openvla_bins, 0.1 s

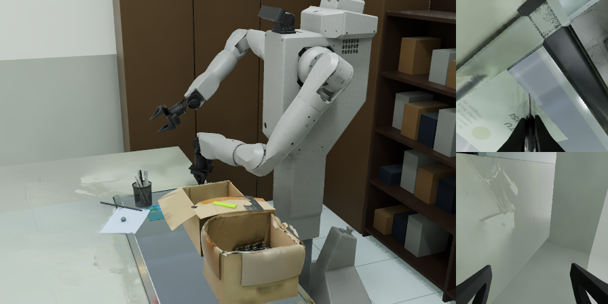R -344 -130 2364, -82 56 -10, -46 -76 -46, 71. L -125 153 2338, -1 93 36, 96 11 -25, 9. Camera 974, 0 -94 -34

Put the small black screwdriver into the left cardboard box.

128 128 128 128 128 128 203 128 128 128 128 128 128 3
